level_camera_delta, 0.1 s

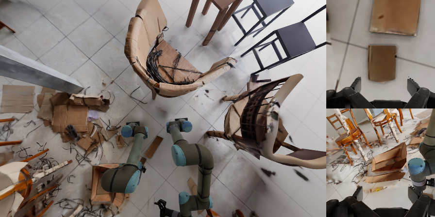R -37 801 -744, -82 54 -19, 4 38 92, 88. L -232 1267 -628, 0 100 -1, 89 0 -46, 88. Camera 1323, 4 99 9, 100 -4 0

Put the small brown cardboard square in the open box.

R500500500500500500501 L505517513500500500499
